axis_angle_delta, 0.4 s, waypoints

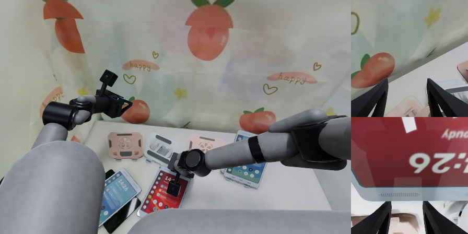R 424 31 15, 32 -14 -94, 39 92 0, 37. L 565 261 257, 70 -51 -49, -59 -81 0, 47. Base. Camera 66 65 675, 71 1 -71, 1 -100 0

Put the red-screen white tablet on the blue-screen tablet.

right position: -1.7 0.7 -0.2; rotation: 0.10 -0.99 0.02 0.7; gripper: 3.8
left position: 0.0 0.0 0.0; gripper: 4.7
base: 0.0 0.0 0.0
